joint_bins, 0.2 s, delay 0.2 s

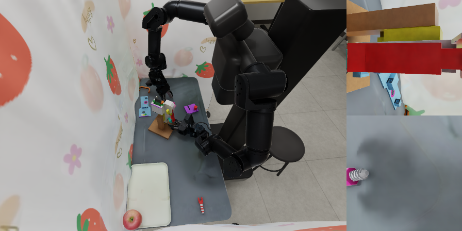R joints -92 -25 160 -87 157 24 -24, 281 -180 51, -37 28 -89, -63 -78 2, 52. L joints 3 37 -69 -90 20 -23 28, 283 28 56, 81 -53 -26, -55 -83 -1, 25. Camera 323 575 956, -5 -56 -83, -100 10 0

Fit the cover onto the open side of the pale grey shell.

125 122 127 121 109 115 130 123 128 128 128 128 128 128 128 59
